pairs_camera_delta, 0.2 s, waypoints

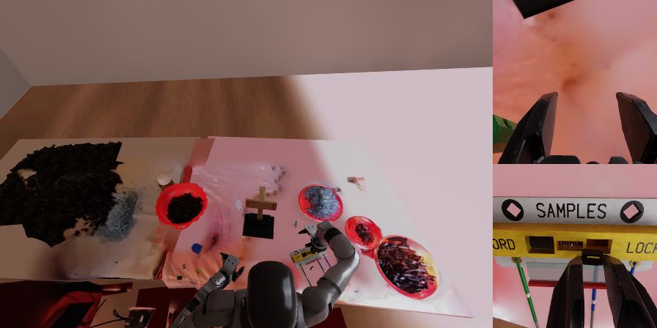R 306 393 1032, -2 68 73, 93 -26 26, 15. L -34 438 1004, 52 -8 85, 77 47 -42, 45. Camera 1077, 1 -65 -76

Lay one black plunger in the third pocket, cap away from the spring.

R: position x=+4 y=-2 z=+3 rotation rx=+1.4 ry=+0.1 rz=+0.3 grip=-15 | L: position x=+0 y=+0 z=+0 rotation rx=+0.0 ry=-0.1 rz=+0.1 grip=+1
